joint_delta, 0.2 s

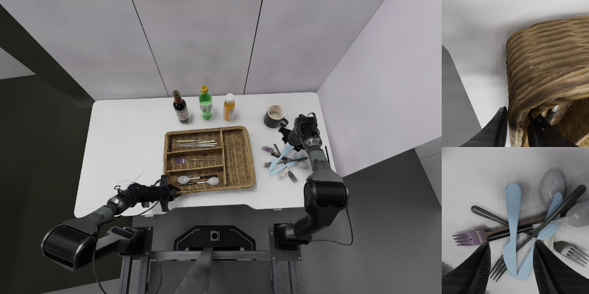R joints -3 106 -76 -7 63 42, 361 -355 127, 6 -8 -99, -68 -73 2, 35. L joints -21 81 -19 -68 28 -52, 175 140 68, 15 -52 -84, 99 7 13, 17. Camera 29 -39 1012, 35 -1 -94, -2 -100 1

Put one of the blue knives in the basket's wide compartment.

R499516532496451511501 L500500500500500500491
